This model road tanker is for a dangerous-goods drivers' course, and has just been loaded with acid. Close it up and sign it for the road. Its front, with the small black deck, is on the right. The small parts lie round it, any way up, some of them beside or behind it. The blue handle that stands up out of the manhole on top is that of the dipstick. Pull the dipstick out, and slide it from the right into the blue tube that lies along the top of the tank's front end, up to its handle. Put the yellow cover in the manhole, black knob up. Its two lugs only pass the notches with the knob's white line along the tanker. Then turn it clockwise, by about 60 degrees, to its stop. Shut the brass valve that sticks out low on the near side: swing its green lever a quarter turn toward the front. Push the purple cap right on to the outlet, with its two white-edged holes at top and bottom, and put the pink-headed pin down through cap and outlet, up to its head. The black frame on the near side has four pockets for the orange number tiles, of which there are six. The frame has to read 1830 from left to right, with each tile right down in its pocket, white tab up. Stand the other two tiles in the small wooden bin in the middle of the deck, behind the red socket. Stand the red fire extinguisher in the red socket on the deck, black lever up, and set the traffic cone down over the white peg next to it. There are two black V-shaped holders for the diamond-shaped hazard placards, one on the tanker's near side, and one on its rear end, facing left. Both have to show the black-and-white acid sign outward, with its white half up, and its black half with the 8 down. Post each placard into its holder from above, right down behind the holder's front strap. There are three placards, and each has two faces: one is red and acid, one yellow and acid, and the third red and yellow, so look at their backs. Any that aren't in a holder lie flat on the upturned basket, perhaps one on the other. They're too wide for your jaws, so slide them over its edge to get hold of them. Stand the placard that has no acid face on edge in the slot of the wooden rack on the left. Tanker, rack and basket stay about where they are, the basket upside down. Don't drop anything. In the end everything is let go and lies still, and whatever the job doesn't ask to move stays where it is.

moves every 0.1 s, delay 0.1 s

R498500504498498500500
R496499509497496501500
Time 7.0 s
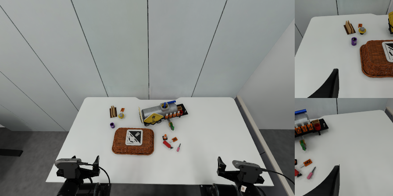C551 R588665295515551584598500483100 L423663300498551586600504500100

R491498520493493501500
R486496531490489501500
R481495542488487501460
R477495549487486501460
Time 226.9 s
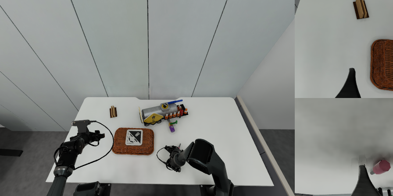C551 R546736332533577554413503549038 L417677335494579561599500510060

R496503499
R496503499
R496502498
R496502498
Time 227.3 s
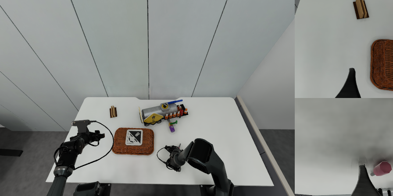C551 R546737332532578554413502549038 L417677335494579561599500510060

R496502499
R497501500
R498500500500500500462
R498500500500500500462
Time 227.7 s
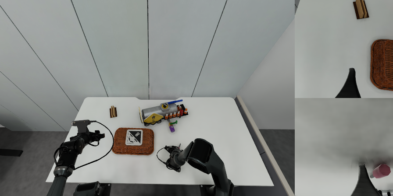C551 R546737331532578554413502549031 L417677335494579561599500510060

R499500500500500500477
R499500500500500500489
R499500500500500500489
R499500500500500500489
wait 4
R501493500
R501485500
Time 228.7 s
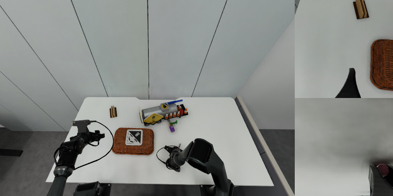C551 R545737332531578553413502549012 L417677335494579561599500510060

R500471499499502502490
R500460499499505504490
R499464497495515513490
R498471496492525521490
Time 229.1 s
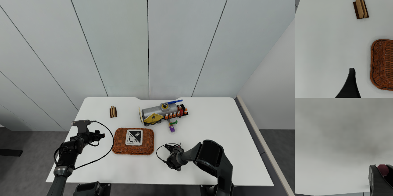C551 R545729331531580551414500552012 L417677335494579561599500510060

R494481498490532529490
R488486499489534534490
R482488502491534537490
R477488506493535538490
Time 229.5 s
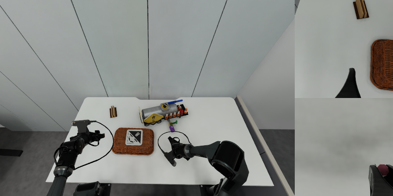C551 R543723330519593532441485579012 L417677335494579561599500510060

R474486512495535538490
R473484517497535538490
R472480525500536538490
R473477530502537538490
